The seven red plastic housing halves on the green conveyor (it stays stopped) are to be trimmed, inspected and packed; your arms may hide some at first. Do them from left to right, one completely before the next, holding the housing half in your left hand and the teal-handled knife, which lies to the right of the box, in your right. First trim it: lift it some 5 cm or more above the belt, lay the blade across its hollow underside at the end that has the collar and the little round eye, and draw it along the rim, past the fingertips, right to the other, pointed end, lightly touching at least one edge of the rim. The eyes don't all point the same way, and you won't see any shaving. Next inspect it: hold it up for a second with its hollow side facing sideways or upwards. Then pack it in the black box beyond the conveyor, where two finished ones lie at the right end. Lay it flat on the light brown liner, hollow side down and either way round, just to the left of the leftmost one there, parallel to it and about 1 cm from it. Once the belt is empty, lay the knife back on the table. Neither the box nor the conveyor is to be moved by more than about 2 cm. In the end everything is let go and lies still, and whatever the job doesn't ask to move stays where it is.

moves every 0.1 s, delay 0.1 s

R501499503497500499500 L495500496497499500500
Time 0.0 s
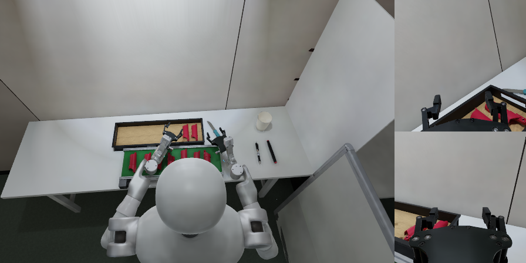C557 R524773428460495592408505461071e575781293 L469768434543493590589522459071e408779300

R502498506495499498500 L489499492494497500500
R505494511492498497500 L479498486491495501500
R507494514488498495500 L474498481488494501500
R507491516488498494494 L471497479486493501495
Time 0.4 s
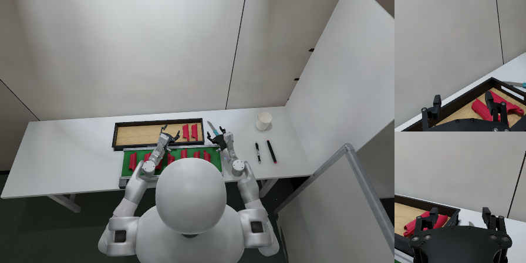C557 R526773432458510590409504458071e577780297 L462769429537506593591517463071e405779296

R507491517488497495494 L471498478486493501495
R506493512492498497500 L479497485491495500500
R507495513491499496500 L479499485491495500500
R506501515487498495500 L474502481487493501500
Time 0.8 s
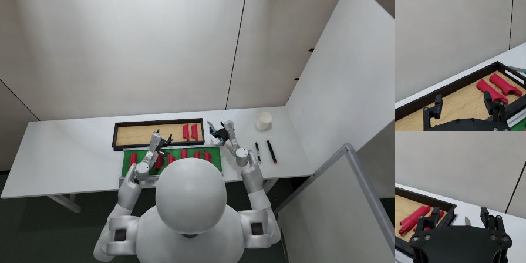C557 R528773437457528586411503454066e580776308 L452769421529523593594510468067e402778290

R505495513492498496500 L480499486491495501500
R505498512491498496494 L480499486492495500495
R505503514487498495494 L473504481487494500495
R505497513491498496500 L480501486491495500500
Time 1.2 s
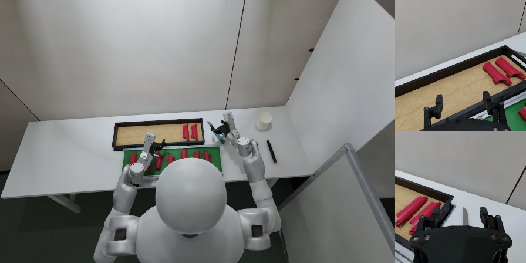C557 R530773443457545579413502451061e582771319 L442771413521540589597506475063e402779288

R504499512491498496500 L480500487492495501500
R506505514488498495500 L476505481487494500500
R505500512491498496500 L480501486491494500500
R505501510493499497500 L480501487492494500500e476487504
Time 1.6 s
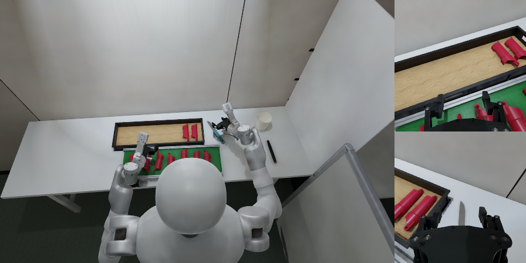C557 R531774448458557570414500448060e582763330 L434773407514552584598503482063e402778287

R504504510492499497500 L475505482488494500500e453473505
R504502508494499497500e505481515 L474505485489495503500e455471505
R502499504e506488507 L471506483488494503494e461471504
R502501501 L469507481487493503494
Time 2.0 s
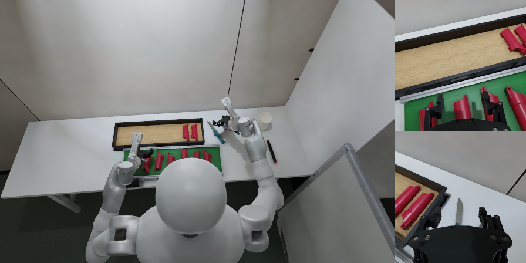C557 R533775450459564565415499447060e583757336 L426776399509566575599499489061e391771288

L476504487491495502500
L481504490493496501500e474475500
L480507488491495501500e467465498
L479508488491496503500
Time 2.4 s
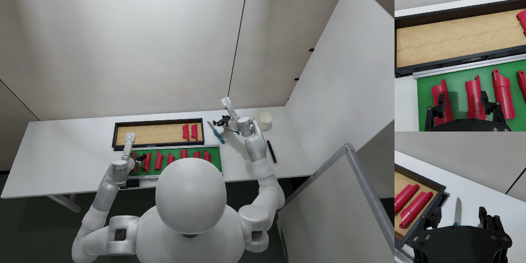C557 R532775450459564565415499447060e584756336 L418779393503576565600498497057e382762288

L484505491494497502500
Re507494500 L491502496497498501500e482474499
Re507493500 L493503496497498501500e480469499
R502500501 L491504495496498502500
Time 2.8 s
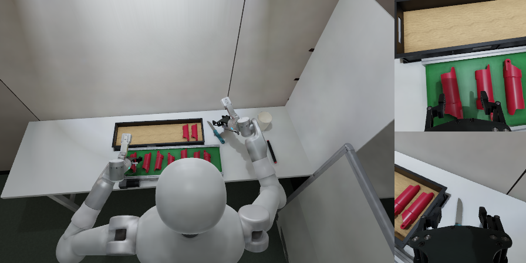C557 R533775450459564565415500447060e585756336 L414780390500580560600499500057e374752287

L492503496497498501500
L493502496498499500500e487475498
L494503496497499500500e485468498
L491504495496499502500
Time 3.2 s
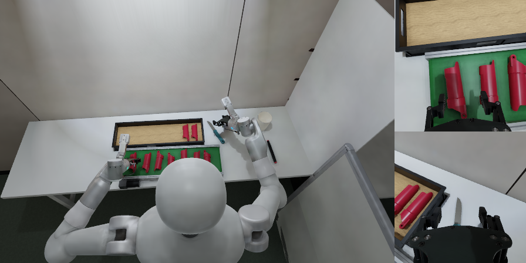C557 R532775450459564565415499447060e585755336 L411782388499583556600499502057e369744286

Re507494499 L493503496497499501500
Re507494499 L496501498e494484500
R502500500 Le495486500
hold
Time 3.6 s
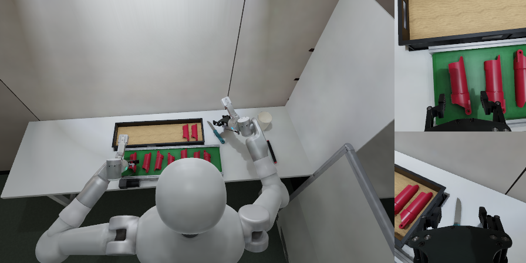C557 R533775450460564565415500447060e587754336 L409782387498584554600500503057e367738286

hold
hold
hold
hold
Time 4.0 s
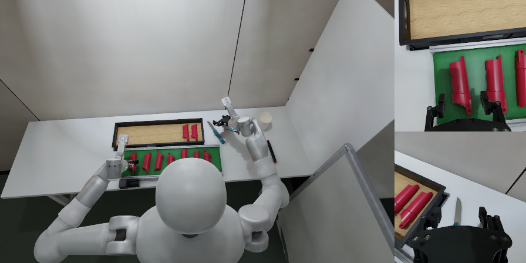C557 R533775450459565565415499447060e587754336 L410782387498584554600500503057e367737286

hold
hold
R498507500 L499502506501498499500
R495514501 L498504513503497499500
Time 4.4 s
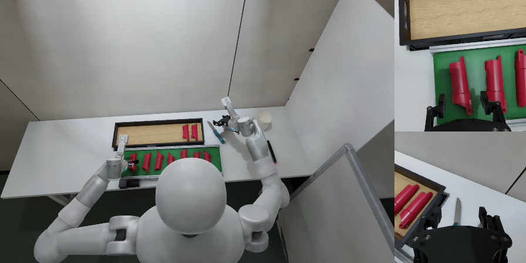C557 R532775451459564565415500447060e586754336 L409783388498584554600500504057e367738287

R493528500499502500500 L498513517505496498500e504511503
R493535500 L499522518506494496500e506515500
R495526499 L499518509502496498500
R499525499499501500500 L501520501499499499495
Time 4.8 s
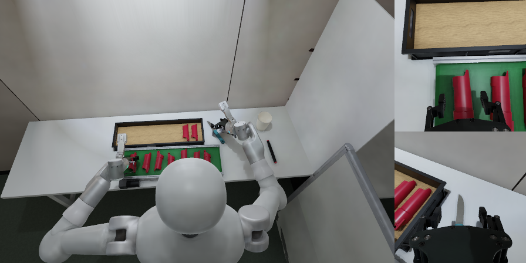C557 R530786451460564565414499449060e584758335 L408788394496580560599497510057e369742287

R499528500 L500521501500500500495
R498533498499501500500 L500523499
R499523499 L500517499
R500519498e501501498 L500509499
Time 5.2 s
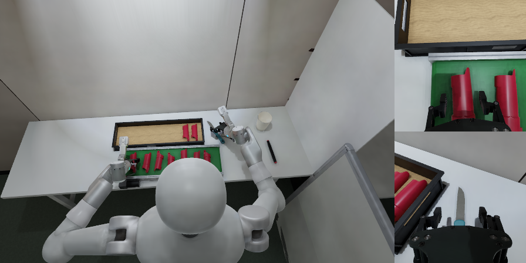C557 R529795451461564566414499450060e583760333 L408795395496580560599497510053e370745287

R500516499e501500499 L500504499
R501515499 L500502499
R500512500
R500511499
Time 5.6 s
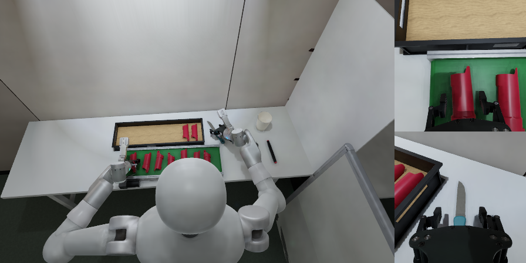C557 R529800451461564566413499450060e583761333 L408796394496580560599497510053e370746286

R500510499
R500510499
R499510498
R499508498
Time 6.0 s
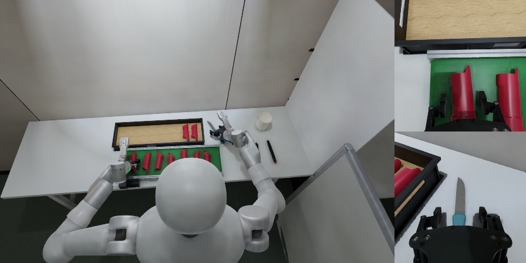C557 R530803451461564566413499450060e583761333 L408796394496580560599497510053e370746286

R499506499
R500503499
R499502499
R499502499
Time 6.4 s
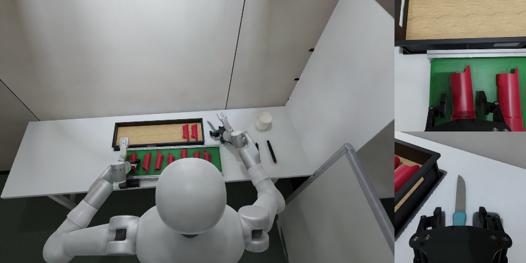C557 R529805451461564566413499450060e582762332 L408796394496580560599497510053e370746286

R500502499
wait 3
R500502500
R500503500
R499504500
R500504500
R500504500
R500504500
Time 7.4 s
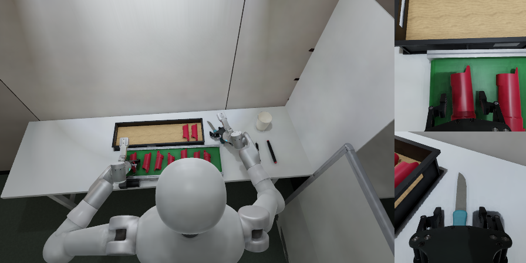C557 R529806451461564566413499450060e582762332 L408796394496580560599497510053e370746286

R499504500
R500504500
R500506499
R500500500
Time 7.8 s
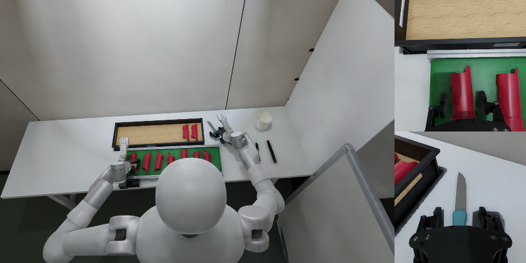C557 R529806451461563567414499450060e582762332 L408796394496580560599497510053e370746286

R500500500500500500500
hold
hold
hold
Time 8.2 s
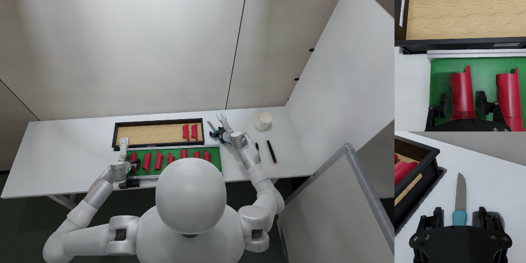C557 R529806451461563567414499450060e582762332 L408796394496580560599497510053e370746286

L500501500
L500503500
L501504500
L501505500
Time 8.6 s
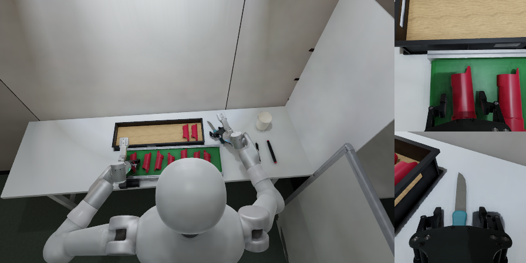C557 R529806451461563567414499450060e582762332 L408797394496580560599497510053e370746286

L501505500
L500504500
L500504499
L500505499
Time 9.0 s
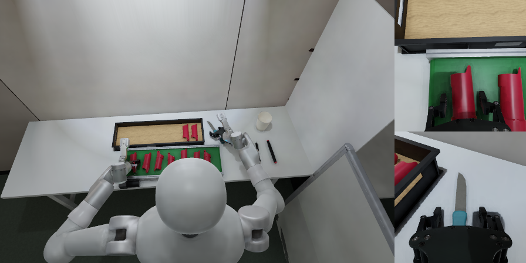C557 R529806451461563567414499450060e582762332 L408798395496580560599497510053e371747286

L501505499
L500500500
L500500500
hold
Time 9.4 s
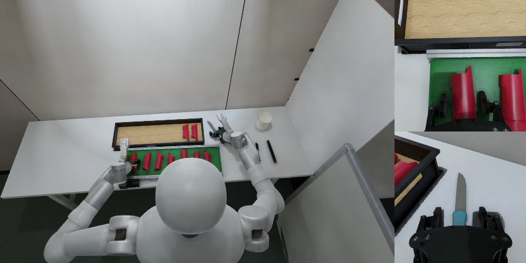C557 R529806451461563567414499450060e582762332 L408798395496580560599497510053e371747286

hold
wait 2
L501497498500499500500
R500499500 L501494497
R500499500500500500460 L501494499501500500460
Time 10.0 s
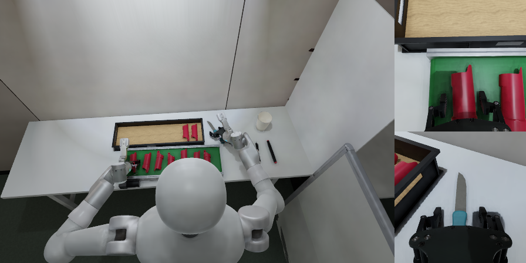C557 R529806451461563567414499450060e582762332 L408798394496580560599497511053e371747286

R500499500500500500460 L499497500501500500460
R500500500500500500460 L499499500500500500460
R499499500500500500470 L499499500500500501462
R499499500500500500478 L499499501500500501462
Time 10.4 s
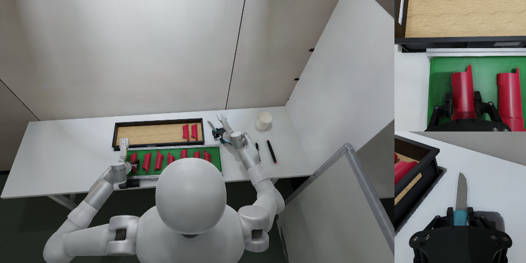C557 R529806451461564567413500450023e582762332 L408797394496580560599497511038e371746286

R500499500500500500478 L500499501501500500462
R500499500500500500478
R499489499 L501490500
R499478499 L503480501
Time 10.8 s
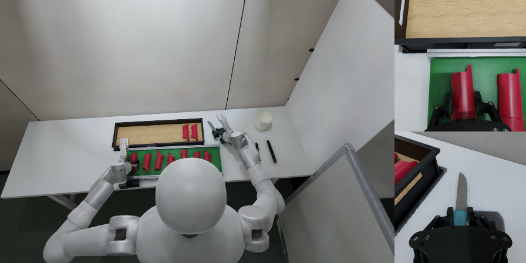C557 R529806450461564566414499450023e582762332 L409796394496580559599496511038e371746287

R496462492 L516470506501506501490
R492452484 L529466509501512500490
R488461478502497500490 L536473510501511499490
R487472476502495500490 L535483510501509500490
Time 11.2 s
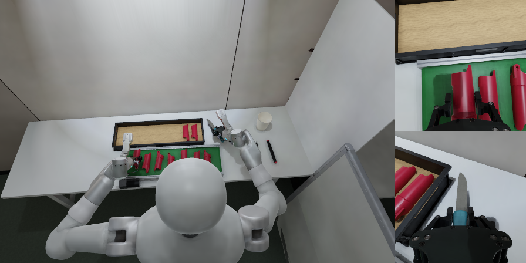C557 R526791444460564566414500448023e585761330 L417785396502580559600497500038e371746293

R487479474500495500490 L537488510501510499490e506500526
R491484483501496500490 L525491508501506499490e500491518
R490487482501496499490 L522493507501505500490
R486489475500495499490 L529495508501507500490
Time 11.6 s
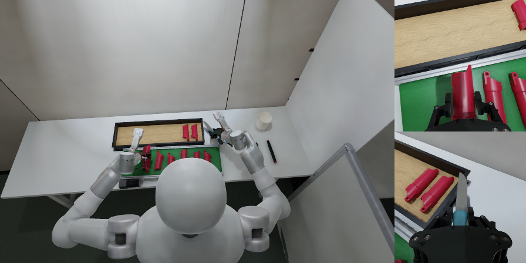C557 R522785435456565563418500443023e589761327 L429782400509580559599497489038e374747303

R482487471501495500490e512496491 L537495508500508500490
R488491480501497500490e512493494 L526496507500505500490e504492521
R487494480501496499490 L527496507501506499490e501487520
R482494475501495499490 L527496509501507501490
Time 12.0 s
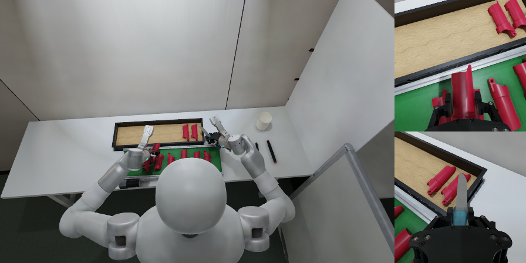C557 R516781424453564560422501438023e592761324 L441781403514580558598497480038e377748312

R479495471501494500490 L535496509500508500490
R486495480501496500490 L526496506500506499490e507493519
R486498481500497499490e508493498 L523496505500506499490e503487517
R480498477500495500490e508492499 L523495507501508501490
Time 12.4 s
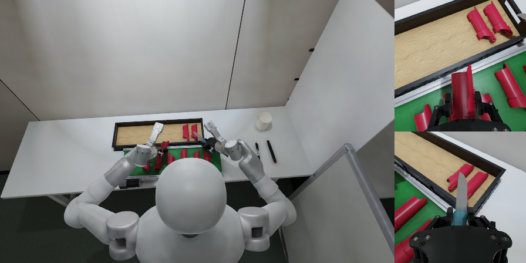C557 R509781414449565557426500433023e593762321 L452780406520580556595497470038e381747320

R477498474501494499490 L529494507501509500490
R483498481501496500490 L522496505500506499490
R480500481500495500490e504495502 L512496503500505500490e499485510
R476501479500494499490e504493505 L506496502500505500490e494480507
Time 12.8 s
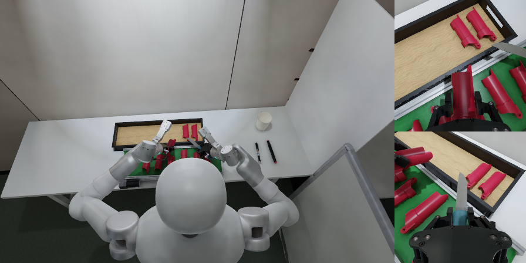C557 R501781404446565553431501428023e594761321 L462778408527580553591496460038e383745325

R473501477501494499490 L501494504501504501490
R480500483501496500490 L501496503
R478502484501494500490e500494508 L501499501
R473504484501492499490e499491513 Le496489502
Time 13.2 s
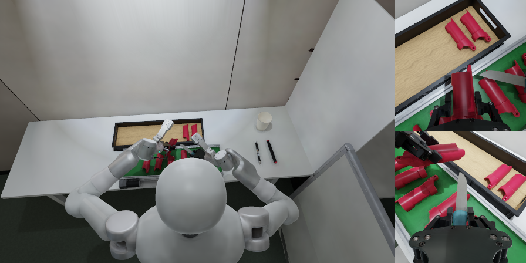C557 R491782396442565549437502423023e593760323 L462776409528580553590497457038e382740327

R470503483501492499490 Le495486502
R477501489501495500490 L498499501
R480500494500494500490
R480500497500493499490e497486520
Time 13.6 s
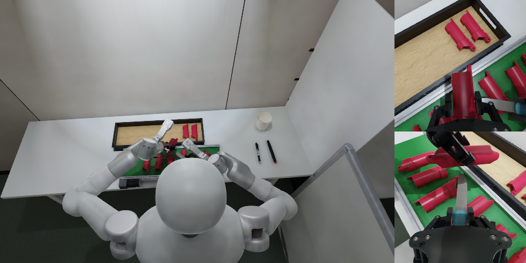C557 R481784390438566542445502416023e591759328 L462776409528580553590497457038e381737327

R481500499501493499490e498483521
R486499501502494499490 Le496488502
R488499501501496499490 Le496487501
R490499501501497500490 L497499501
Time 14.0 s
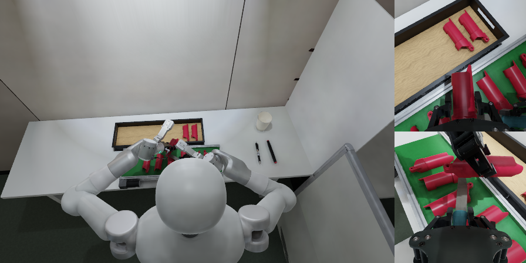C557 R475784388436567537452503412023e589754333 L462776409528580553590497456038e381736327

R493498501e500489510
R494496503501498500490e500487511
R495494505
R494494504501499500490 Le497490501
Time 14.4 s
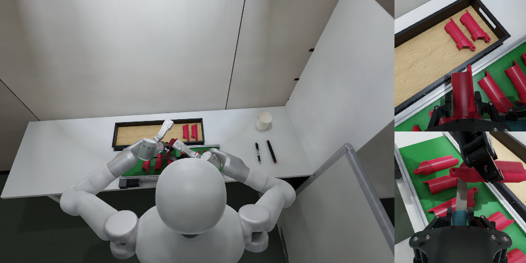C557 R472783389434567535455504411023e588752337 L462777409528580553590497456038e380735327

R494495502 Le497489501
R497496502e500491507
R499497502e502491505
R501498504
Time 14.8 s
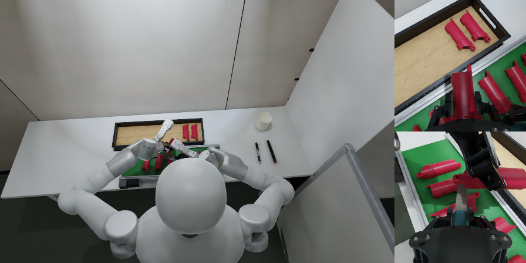C557 R470782389434567535456503410023e587751339 L462776409528580553590497457038e379733327

R500499502
R500498502
hold
hold
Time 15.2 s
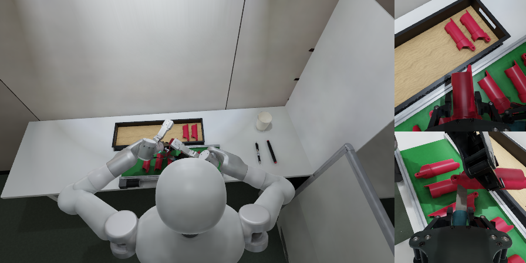C557 R470782389434567535456504410023e587750339 L462776409528580553590497457038e379732327

hold
hold
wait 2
R498499502
R496498503
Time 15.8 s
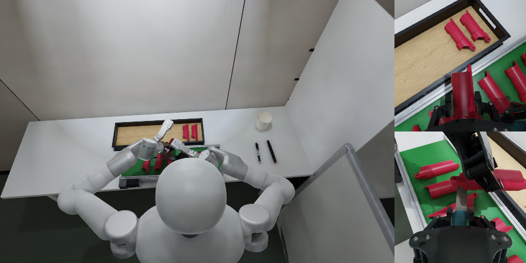C557 R470782390434566535456504410023e587750339 L462776409528580553590497457038e379732327

R495497503
R495497504e498493507
R496497504501501500490e499491507
R498497502
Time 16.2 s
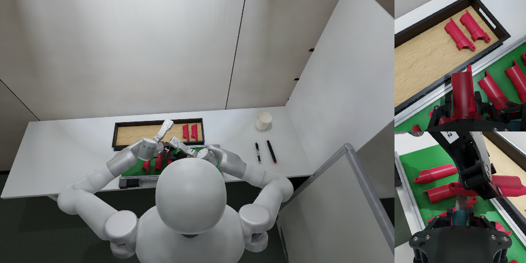C557 R468780391434566537455504411023e586748341 L462776409528580553590497457038e379732327

R499498499
R499497498
R499497498
R499497499e502491504
